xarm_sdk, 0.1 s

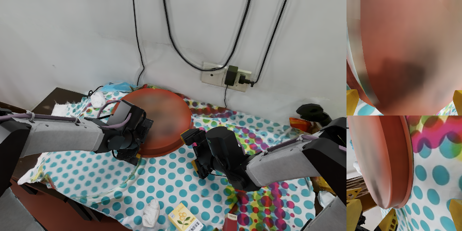R 303 -56 56, 62 53 -58, -45 -36 -82, 89. L 340 103 53, 52 -24 -82, 74 -35 58, 94. Camera -97 -6 674, 66 1 -75, 1 -100 0
right.set_servo_cartesian([302.8, -55.8, 56.3, -125.2, 0.9, -50.3])
right.set_gripper_position(809)
left.set_servo_cartesian([340.4, 103.0, 52.5, 144.8, 0.0, 65.0])
left.set_gripper_position(850)

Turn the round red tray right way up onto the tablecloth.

right.set_servo_cartesian([323.1, -43.4, 63.1, -124.3, 0.2, -48.2])
right.set_gripper_position(811)
left.set_servo_cartesian([358.4, 102.2, 82.7, 140.5, -1.1, 66.5])
